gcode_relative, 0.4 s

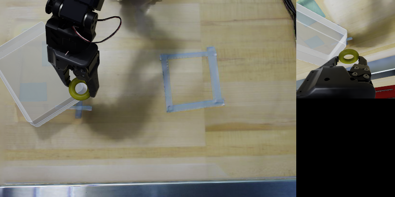R 218 -78 89, 39 -16 -90, 39 92 1, 37. Camera 351 46 702, -18 -2 -98, -2 100 -1

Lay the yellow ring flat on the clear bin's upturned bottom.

G91 G1 X-17.7 Y-39.7 Z-1.2 A0.1 B0.3 C-11.5 S23.8
